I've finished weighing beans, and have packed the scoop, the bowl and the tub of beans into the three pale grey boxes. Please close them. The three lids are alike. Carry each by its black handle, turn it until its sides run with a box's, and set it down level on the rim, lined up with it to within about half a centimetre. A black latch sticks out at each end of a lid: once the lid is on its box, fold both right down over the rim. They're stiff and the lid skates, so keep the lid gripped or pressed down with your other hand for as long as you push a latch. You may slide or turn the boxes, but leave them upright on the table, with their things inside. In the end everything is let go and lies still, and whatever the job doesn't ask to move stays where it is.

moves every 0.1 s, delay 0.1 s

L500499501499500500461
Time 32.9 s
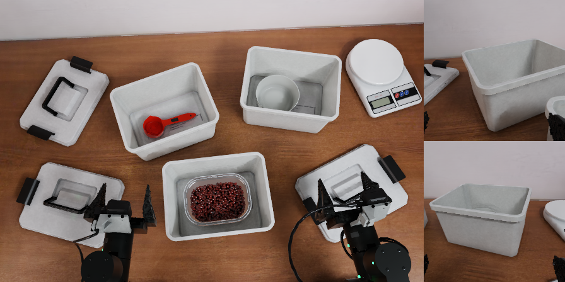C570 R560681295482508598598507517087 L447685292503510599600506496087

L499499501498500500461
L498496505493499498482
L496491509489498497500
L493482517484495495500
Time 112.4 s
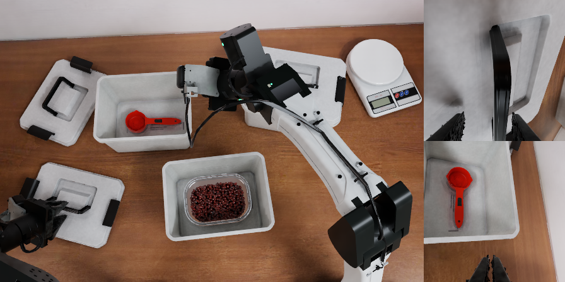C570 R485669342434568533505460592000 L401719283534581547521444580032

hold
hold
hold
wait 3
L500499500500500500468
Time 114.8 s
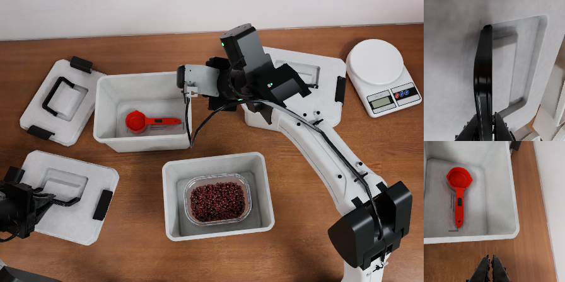C570 R485669342434568533505460592000 L406689287535584542520449584006

L537459546503490501494
L544471551502487500494
L549478555502485498494
L550482553500483496494
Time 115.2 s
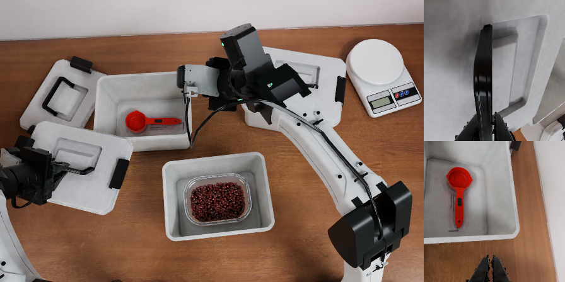C570 R485669342434568533505460592000 L418681303530585543520450584007

L549484551500482496494
L547485553501482496494
L543486553501483496494
L539488551501484496494
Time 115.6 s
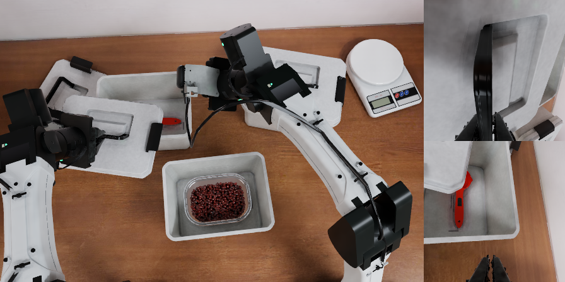C570 R485669342434568533505460592000 L436679320526585546512450586007

L532491545502486497494
L527493541503487498494
L520496532503489498494
L516498527504492499494
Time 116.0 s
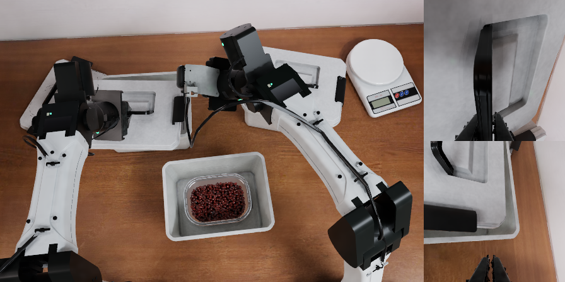C570 R485669342434568533505460592000 L448682334522586547502452588007

L510495520504494499494
L507493516504496499494
L504489513504498499494
L504487511505499499494
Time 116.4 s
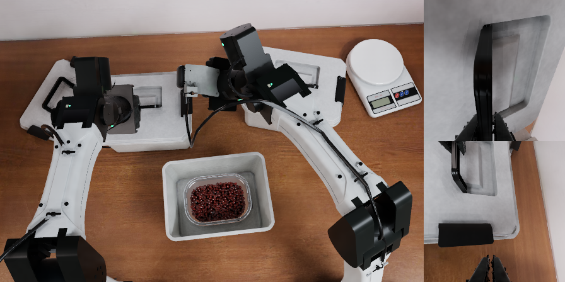C570 R485669342434568533505460592000 L451685338519586547497453588007

L503486510505500499494
L503486509505500499494
L503486509505501499494
L503486509505501499494
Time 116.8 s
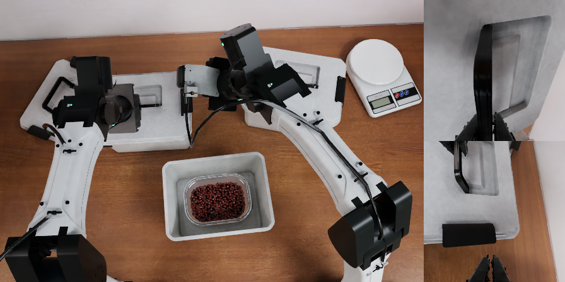C570 R485669342434568533505460592000 L451685338518586548495452588007

L503487508504501499494
L503491505503501499494
L503496502
L502499500
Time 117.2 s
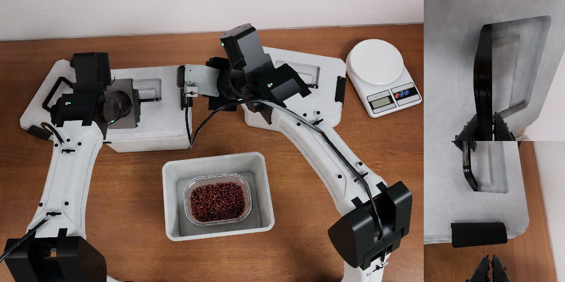C570 R485669342434568533505460592000 L451682341518584551496449586007

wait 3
L501500500499500499494
L501501501498500499494
R498504501 L502502501497501499494
R497507502 L502504500496501499494
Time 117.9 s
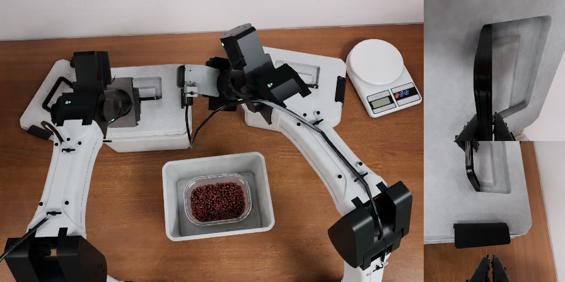C570 R485669342434568533505460592000 L451682341519584551496449586006

R493516504500499501500 L502506499496501499494
R489524506499498501500 L501507499497501499494
R488533505497498501500 L501509498
R488538503497498501500 L501511498
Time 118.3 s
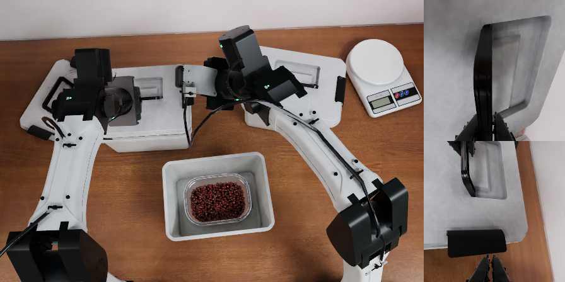C570 R483672344432565534505458591000 L452683342520585549496451587006

R491533501497498500500 L500512497
R494527499497499500500 L500515497
R496519499 L500516494496500500494
R498516499 L500516493496500500494
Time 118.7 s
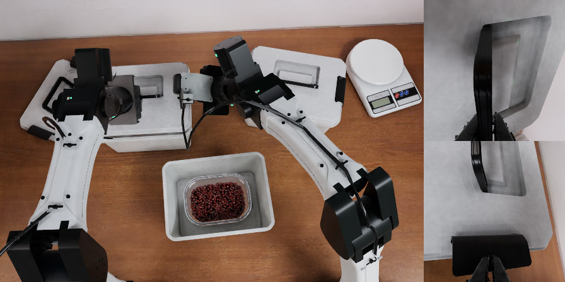C570 R480681345432565533504459591000 L452683343520584550496449586006

R500516499 L500515494496500500494
R502517499 L500513494497500500494
R504519499 L500511494497500500494
R507520499 L500509495
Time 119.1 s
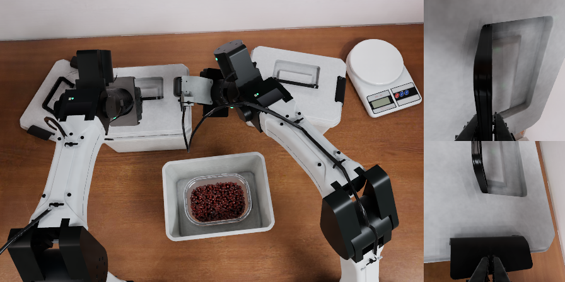C570 R480684345431564532504459591000 L452685342520585549496451587006

R508520500 L500505496
R509522500498500498500 L501503498
R509524499497500498500 L501502498
R509525498497500497500 L502502498
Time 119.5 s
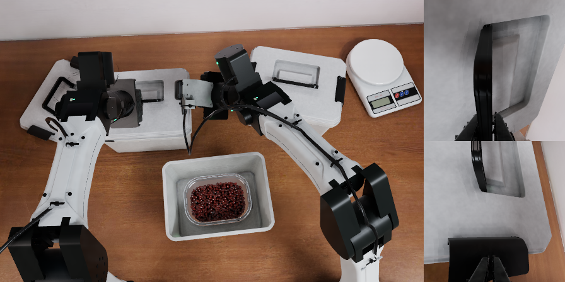C570 R480687345430563533504458591000 L452686342519585548496452587006

R506526497497500497500 L502502498
R504526498497500497500 L503502498
R501525499497500497500 L504502498
R499526499497500497500 L505502498
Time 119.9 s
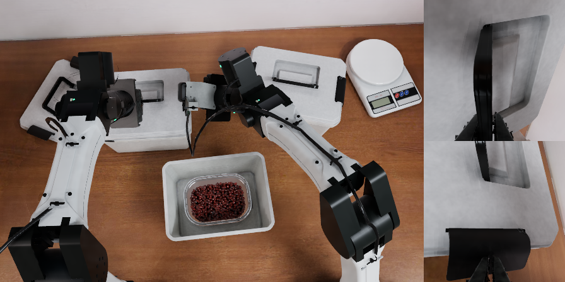C570 R481689345430563533505458591000 L452686342519585548495452587006

R496528499497500497500 L505502498
R494530498496500497500 L505502498
R494530497496500496500 L506502497
R494531496495500496500 L507502497
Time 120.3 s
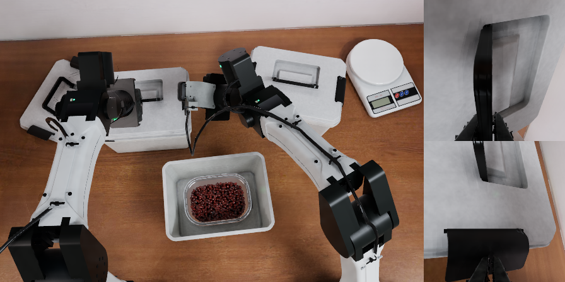C570 R480689346429562534505456590000 L451686342519585549494451587006

R494530495495500496500 L507502497
R495530495495500496500 L507502497
R495530495495500496500 L507502497
R495531494495500495500 L506502497
R495531494494500495500 L506502497
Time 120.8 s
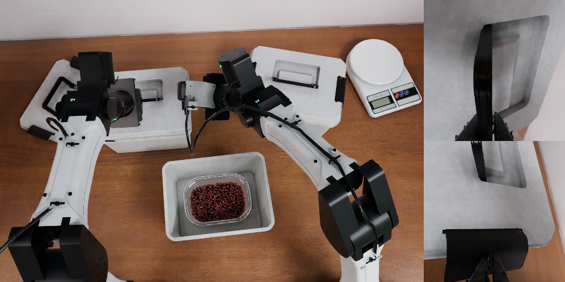C570 R480689346429561535506456590000 L451686342518585549494451587006

R495530494494500496500 L506502497
R494530494495499496500 L506502497
R494530494495499496500 L505502497
R494530494494499496500 L504502497499502498494
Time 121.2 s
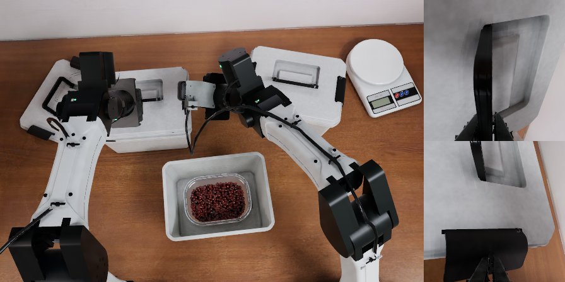C570 R480689346429561535506456590000 L451686342518585549494451587007

R495530494494499496500 L503502497499502498494
R499529494495499496500 L500502497499502498494
R503529494495499496500 L496501497499502498494
R512524494494499496500 L496501497499502498494
R521518494494499495500 L495500497499502498494
R522511494495499496500 L496499498
R518502494497498497500 L496498499
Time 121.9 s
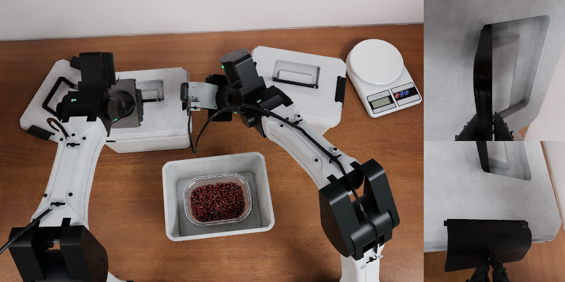C570 R483692345431564533505459591000 L452686342519585549495451587007

R508495497 L495497500
R502491500 L494497500
R501491501 L494497501
R500491501 L494497501
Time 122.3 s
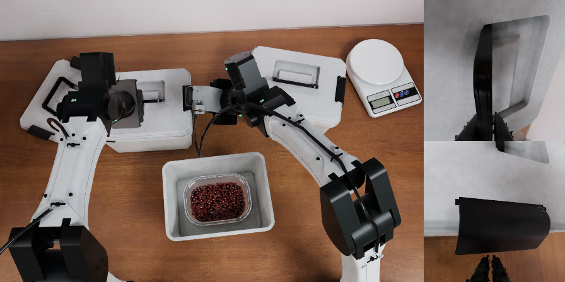C570 R485695344432567530503462592000 L452686342520585548495452587007

R500491501 L493497501
R501491501 L494497501
R502491502 L494497501
R502491502 L494497502
R502491502 L495497502
R501491501 L496497502
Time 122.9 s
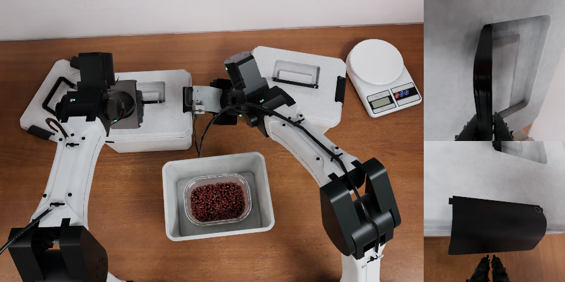C570 R485695344432567530503462592000 L452686341521586547497452588007

R500492501 L497497503
R500492501 L497497503
R500492501 L497498503
R500492501 L497498502
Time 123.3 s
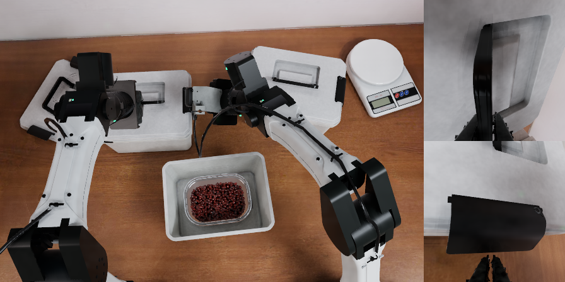C570 R485695344432567530502462592000 L452686341521586547497452588007

R500493502 L498499502
R500493502 L498499502
R500493502 L498499502
R500494502 L498499502
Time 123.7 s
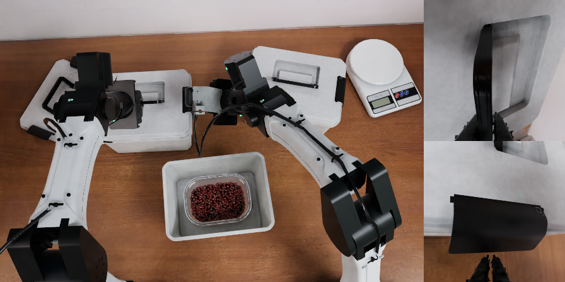C570 R485694343432567529502462592000 L452686341522585547496452588007

R500495502 L498500502
R500497502 L498500501
R500499502 L498500501
L498500501
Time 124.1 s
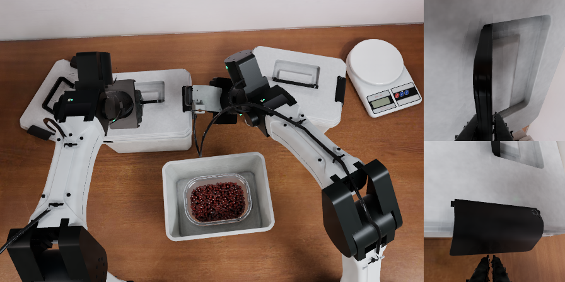C570 R485693344431566530502461592000 L452686341522585547495453588007

L498500501
L498500501
L498500501
hold
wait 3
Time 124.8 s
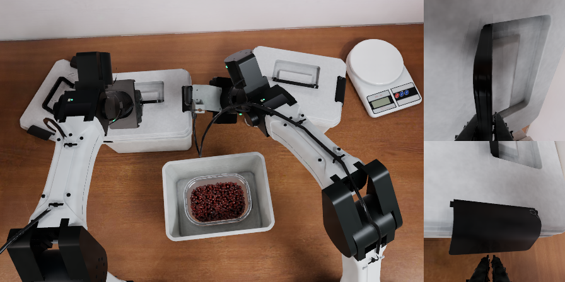C570 R485693344431566530502460592000 L452686341521585547495453588007

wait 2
R502501501
R502500501
L501500500
L501499500500501500494
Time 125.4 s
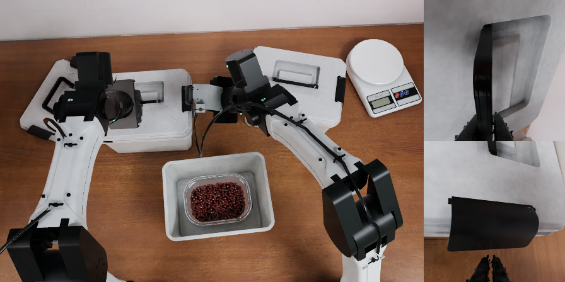C570 R485693344431566531503460592000 L452686341521586547495453588007

R499501500
L501499499
R498502500 L501501499
R498503499 L501502499
R496504499 L501503499
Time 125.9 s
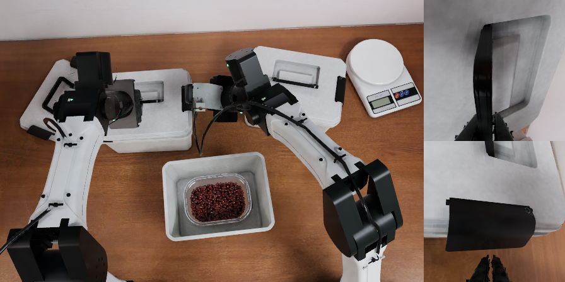C570 R485692345431565531503460592000 L452686341521585548495452588007

R495506499 L501503499
R493509497 L502504499
R491512496 L503504498
R491515496 L504504498
R491519495 L505504498
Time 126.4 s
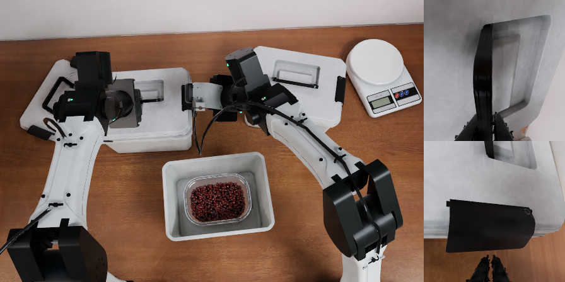C570 R485691345431565532503459591000 L452685341521585548495452587007

R489523492497501499500 L505504498
R488527490496501498500 L507504498
R489531488494501497500 L508504498
R489533488494501497500 L507505498
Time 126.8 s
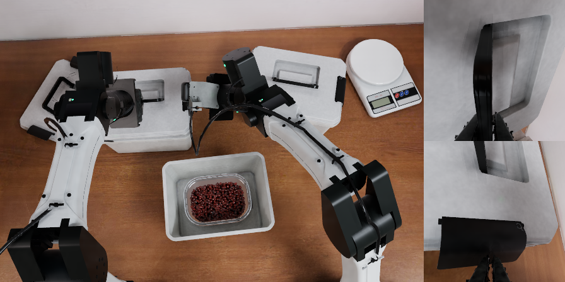C570 R482690346429562534504456590000 L452685341521585548496452587007

R491533489494501497500 L506505497
R492534488494501496500 L507504497
R493534488493500496500 L507505497
R494534488493500496500 L508504497
